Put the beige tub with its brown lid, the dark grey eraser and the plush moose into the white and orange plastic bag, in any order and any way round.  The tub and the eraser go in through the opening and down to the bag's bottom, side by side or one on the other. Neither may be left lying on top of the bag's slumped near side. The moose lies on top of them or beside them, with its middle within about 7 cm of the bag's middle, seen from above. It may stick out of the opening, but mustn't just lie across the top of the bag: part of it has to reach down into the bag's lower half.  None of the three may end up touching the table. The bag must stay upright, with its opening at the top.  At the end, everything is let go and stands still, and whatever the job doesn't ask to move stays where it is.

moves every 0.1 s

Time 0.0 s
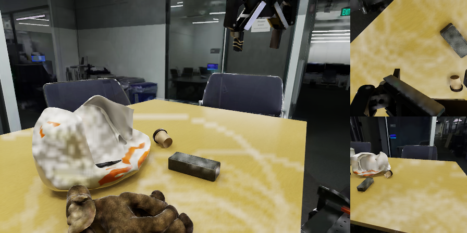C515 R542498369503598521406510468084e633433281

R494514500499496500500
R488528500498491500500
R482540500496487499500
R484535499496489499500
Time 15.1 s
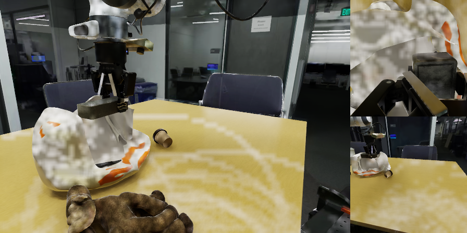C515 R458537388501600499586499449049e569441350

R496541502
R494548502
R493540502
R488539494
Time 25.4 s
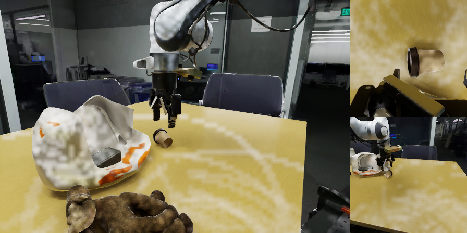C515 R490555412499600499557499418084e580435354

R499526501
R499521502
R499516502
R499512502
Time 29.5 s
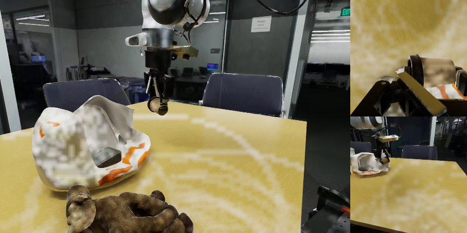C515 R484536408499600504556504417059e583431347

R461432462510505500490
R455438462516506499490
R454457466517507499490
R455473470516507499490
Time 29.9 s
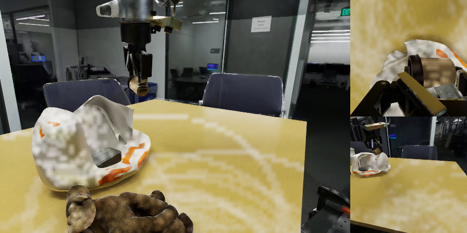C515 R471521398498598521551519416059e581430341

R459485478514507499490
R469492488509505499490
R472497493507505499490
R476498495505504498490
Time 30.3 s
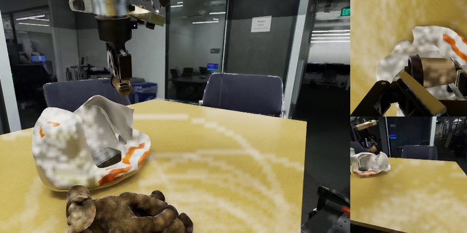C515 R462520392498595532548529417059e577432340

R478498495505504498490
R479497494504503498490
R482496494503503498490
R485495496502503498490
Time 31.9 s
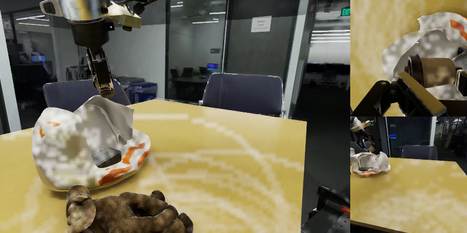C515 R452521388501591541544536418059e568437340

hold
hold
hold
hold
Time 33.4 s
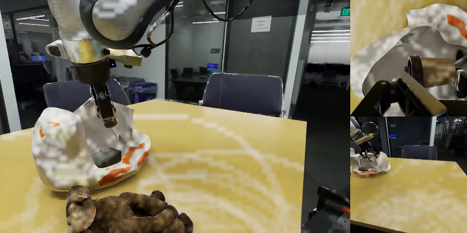C515 R454543389504592539545534417059e563443344

R506531500501501503490
R507528501501501503490
R507525501501501503490
R506518501501501503490
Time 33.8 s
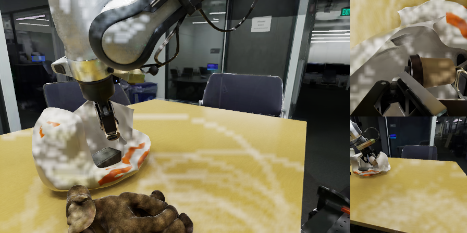C515 R455552390504592539545534417059e561444345

R507518501
R506517501
R506514500
R506514500
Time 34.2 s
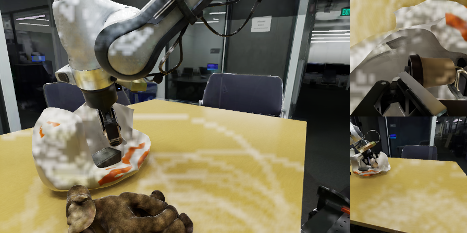C515 R456556391504592539545534417059e561445346

R506513500
R505510500
R505510500
R505510500
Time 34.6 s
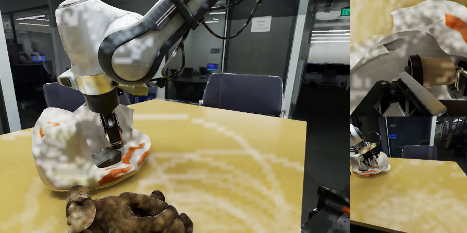C515 R457558391504592540545534417059e560446346

R505510499
R505510499
R505509499
R504508499
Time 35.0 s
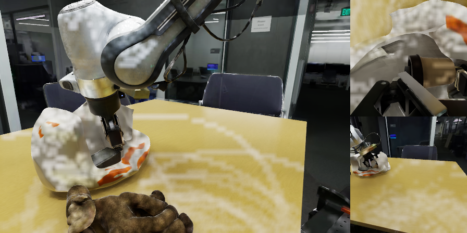C515 R457560391504592540545534417059e560446346

R504507499
R504506499
R504505499500500503514
R503504498500500503510
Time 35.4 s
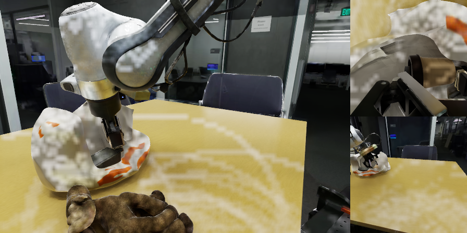C515 R458561392504592540545534417061e560446346

R503504498500500503510
R503503498
R504504498
R505503498
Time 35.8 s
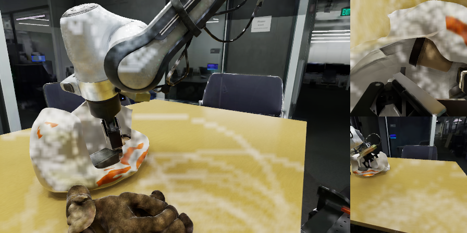C515 R457562391502592540544535417069e560446347

R505501499
R504499499
R503496499
R502495498
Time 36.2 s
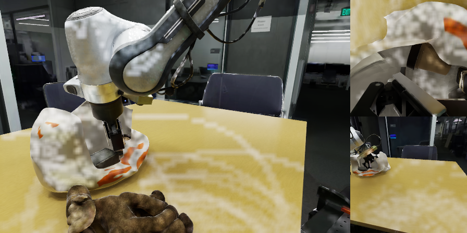C515 R458562392501592540544535417069e561446347

R501496498
R501498498
hold
hold
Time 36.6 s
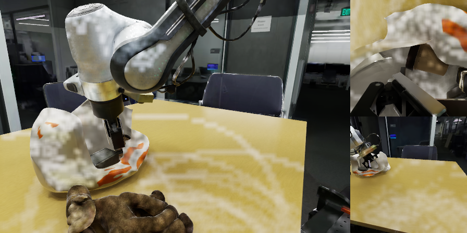C515 R459561391501592540544536417069e561445346

hold
hold
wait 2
R501483490499508501500
R502466480497516503500
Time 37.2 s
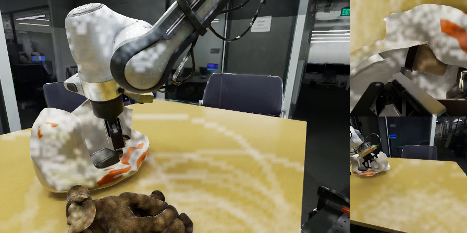C515 R459560390501592540541536416069e562444346

R507455469495522504500
R511449462494525505500
R516453459493526505500
R520460457493527505500
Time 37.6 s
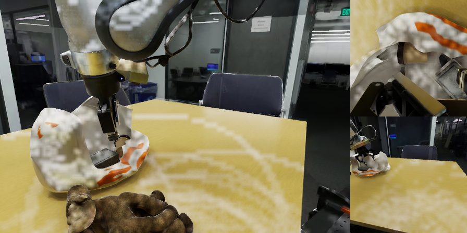C515 R461547381505594535517534407069e567439342

R523469456492527505500
R524474456492527505500
R524477455492526505500
R524477455493526505500
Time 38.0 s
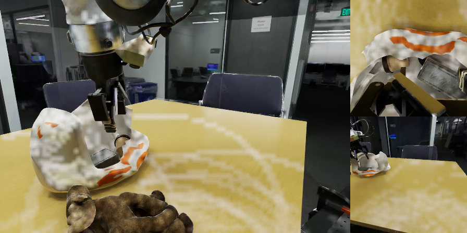C515 R466539370507596527490528404069e573433337

R522479453493526505500
R520480451492527505500
R516483449492527505506
R513486448492527505506
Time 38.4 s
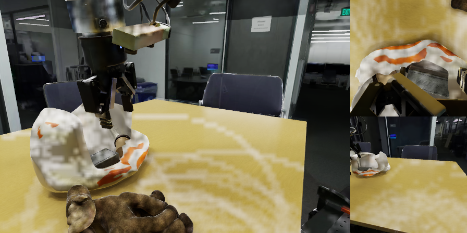C515 R471533357507598520464521409072e578430332

R506491447492527505505
R501496446492526505500
R492503449492526505500
R485509451492526505500
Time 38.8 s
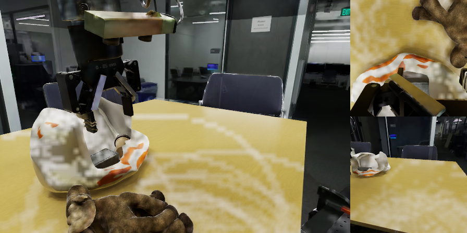C515 R471532342506599514440515421075e580428329

R485509464493519504500
R478517468492518505500
R473523472492518505500
R472524474492517505500
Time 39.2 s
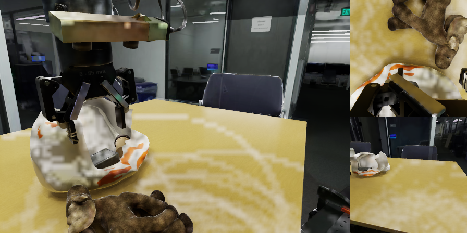C515 R468536335504599509426509433075e578429329

R474526478493515504500
R476525482493512503500
R478522486493510502500
R480518489494509502500
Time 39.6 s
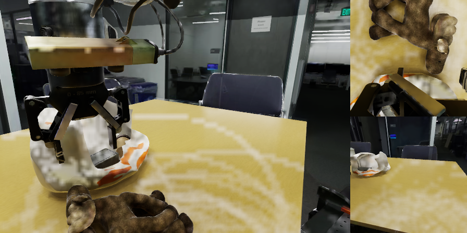C515 R465543331502600506419505442075e574432330

R481515490494507502500
R482512490495506502500
R483511490495506502500
R484511491495505502500
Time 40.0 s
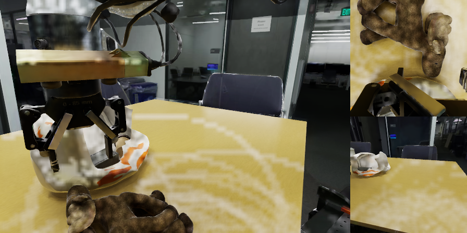C515 R463546330501600505416503446075e572433331

R484511491495505502500
R485510492495505501500
R487508493496504501500
R488505494496502501500
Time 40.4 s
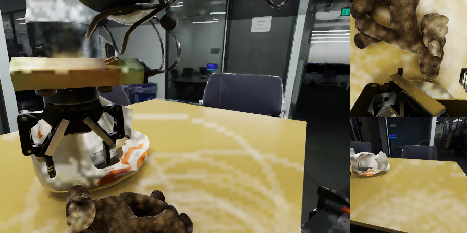C515 R462548329500600504414502449075e571434332

R488503494497502501500
R488502495497501501500
R488502495497501501500
R490502496497501500500
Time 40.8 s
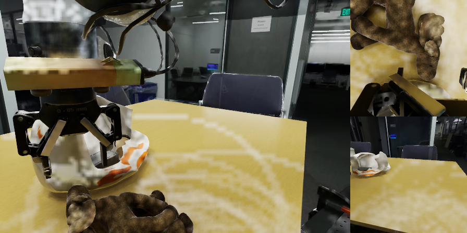C515 R461548328499600502413501450075e570434331

R492502497
R495502499
hold
hold
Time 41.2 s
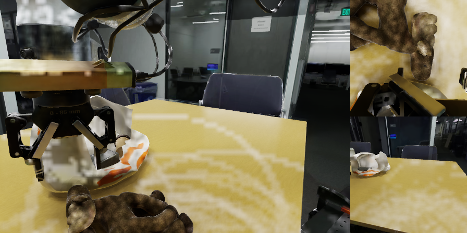C515 R458549328499600501413500451075e568436332

R503499500
R503498500
R504498500
R504498500
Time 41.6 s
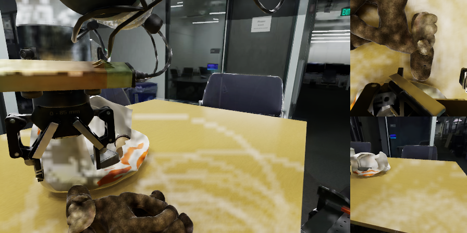C515 R459550328499600501413500450075e568436332

R503498500
R503498500
R502498500
R502498500
R502498500
R501498500
R501498500
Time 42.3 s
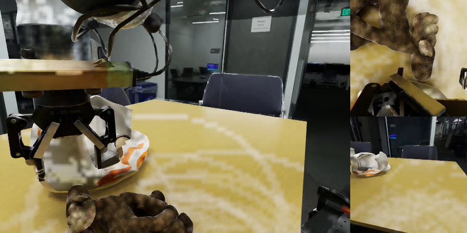C515 R459549328500600501413500450075e568436332

hold
hold
hold
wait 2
R502514502500501500491
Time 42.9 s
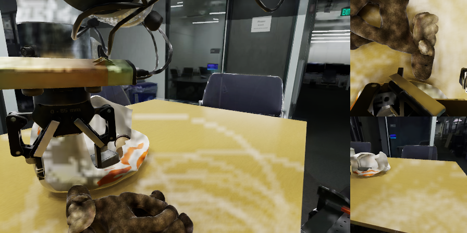C515 R459549328500600501413500450074e568436332

R502525504500501500492
R502533505500502500494
R499534507
R496533507500502502500
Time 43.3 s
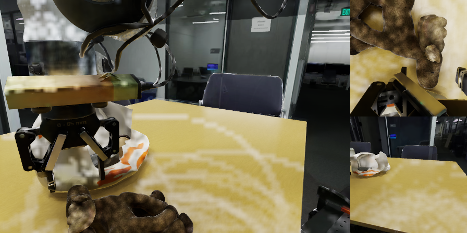C515 R461555328502600500413501450066e567436332

R494529506501502502500
R494525505501502503500
R494521505502501503500
R494516505502501502500
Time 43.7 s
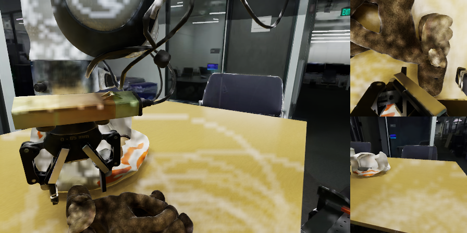C515 R461560328501600499413501451066e565438333

R494515505502501502500
R493516505502501502500
R493515505502501502500
R493516505503501502500
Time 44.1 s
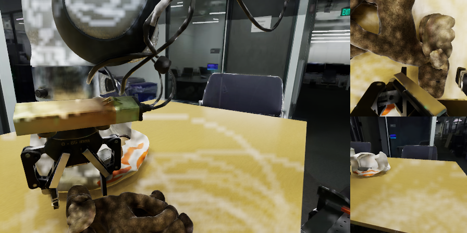C515 R461562328502600498413501451066e564439333

R493515505503501503500
R493513505503501503500
R493512505503501502500
R494511505503501502500
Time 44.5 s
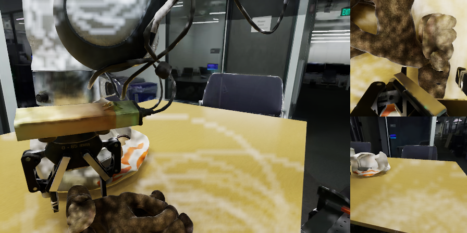C515 R461563328501600498413500451066e563439334

R494510506503501502500
R494510506503501502460
R493510506503501502460
R495509504502501502460
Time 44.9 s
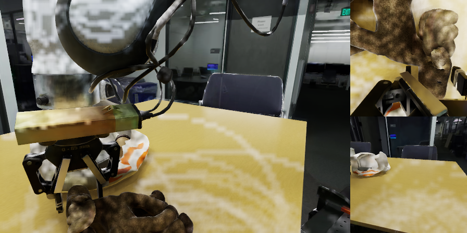C515 R460565329500600500413500451051e563440334

R496507502501500501460
R498503501501500501460
R499500500501500500462
R500500500500500500467
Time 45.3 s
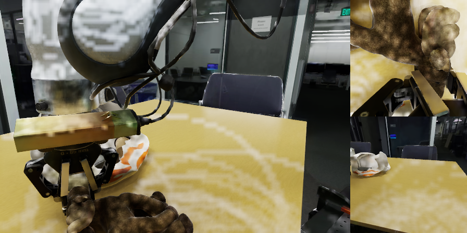C515 R460566330499600501413500452033e562440334

R500500500500500500467
R500500500500500500468
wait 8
R509478500500501500490
R518457500501502500490
R531438507503506501490
R544425513505510501490
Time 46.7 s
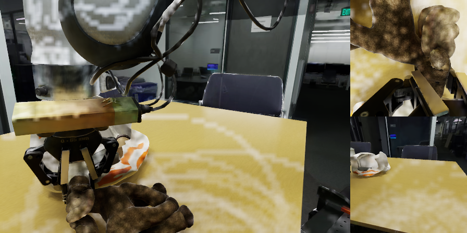C515 R461558331498600503411499454033e566437332

R542439510504509500490
R543440519505511500490
R541443526506514500490
R530440538507517501490
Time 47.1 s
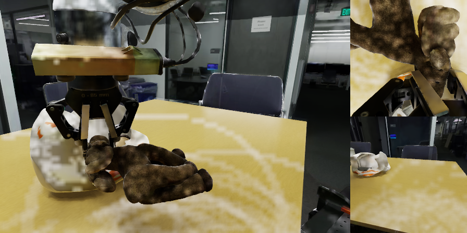C515 R468541337497599510407501464033e579429328

R521436546509519502490
R505437550510519502490
R492440553511519501490
R484451549510517501490
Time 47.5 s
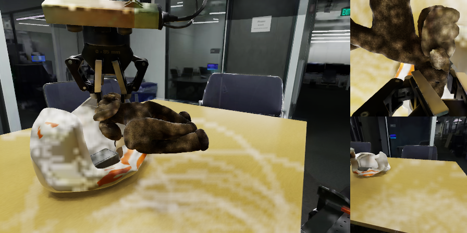C515 R469524352496598521401500483033e585426327

R480462545508515501490
R478472543507513500490
R482483531504510499490
R483487534504509499490
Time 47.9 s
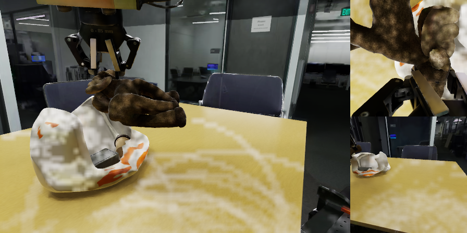C515 R464516364497596528400498495033e582427330

R484488538504509499490
R485487542505510499490
R488488536504508499490
R491490532503507499490
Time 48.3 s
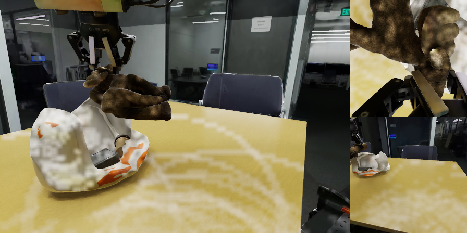C515 R461514374499594533400497504033e578430332

R494492528502506499490
R496493525502505499490
R497494523501504499490
R497494519501503499490
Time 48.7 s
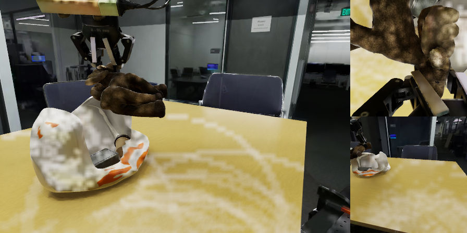C515 R460513381500594535400496509033e575431334

R498494516501503499490
R499494514
R499494512
R499494512501502498490
